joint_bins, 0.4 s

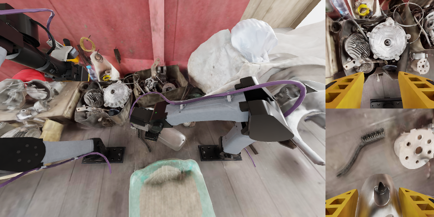R joints 76 103 70 -43 7 -3, 109 50 107, 18 21 -96, 97 -22 13, 55. L joints 12 73 92 -82 8 12, 262 345 339, 47 -4 -88, -4 -100 2, 48. Camera -81 -7 618, 54 0 -84, -2 -100 -1

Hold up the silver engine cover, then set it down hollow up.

120 74 94 164 120 103 40 123 96 90 151 167 142 129
